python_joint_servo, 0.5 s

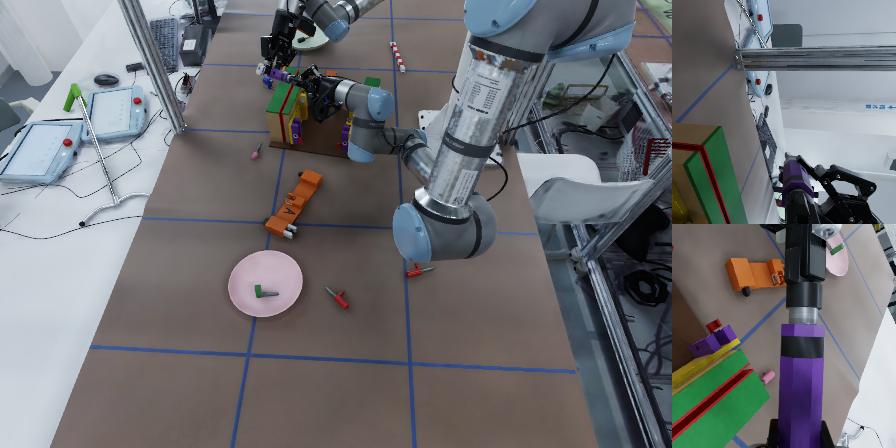R joints 46 -45 79 -38 118 -57, 626 -17 244, 29 63 -72, 58 48 66, 31. L joints -25 -117 -93 -168 -62 240, 531 64 270, 76 -61 -23, 21 -10 97, 11. Camera 377 1112 1026, 3 -58 -82, -100 -4 0
right.servo_j([0.802, -0.794, 1.371, -0.661, 2.067, -1.001])
right.gripper.move(0.031)
left.servo_j([-0.441, -2.044, -1.626, -2.931, -1.090, 4.190])
left.gripper.move(0.011)

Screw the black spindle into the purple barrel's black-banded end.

right.servo_j([0.802, -0.794, 1.371, -0.659, 2.069, -1.001])
right.gripper.move(0.000)
left.servo_j([-0.452, -2.043, -1.628, -2.926, -1.128, 2.997])
left.gripper.move(0.000)
